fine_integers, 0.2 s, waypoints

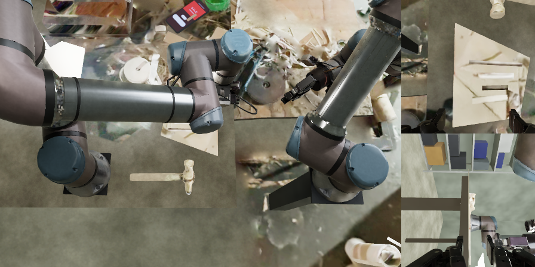R 282 -261 308, -55 84 1, 0 -2 100, 36. L 236 11 403, 0 19 -98, -2 98 19, 88. Camera -180 26 1357, 30 1 -95, 2 -100 0
28182,-26141,30764,5744,-18768,-19096,3558,23617,1090,40326,-284,31265,2956,8760

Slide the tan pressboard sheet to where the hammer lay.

done
